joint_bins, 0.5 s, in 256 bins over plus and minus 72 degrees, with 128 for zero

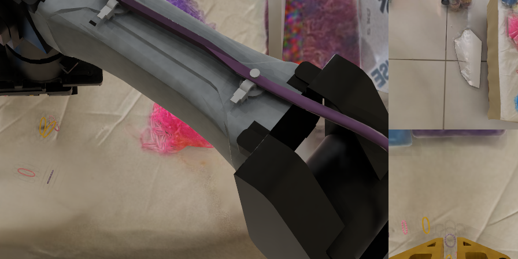R joints 49 135 115 -68 0 46, 300 40 30, 2 1 -100, 6 -100 -1, 5. L joints 12 76 98 -84 5 12, 270 352 306, 48 1 -88, -1 -100 -2, 93. Camera 54 2 790, 25 -13 -96, -1 -99 13

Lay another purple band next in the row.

129 130 125 131 129 129 0 128 128 128 128 128 128 255
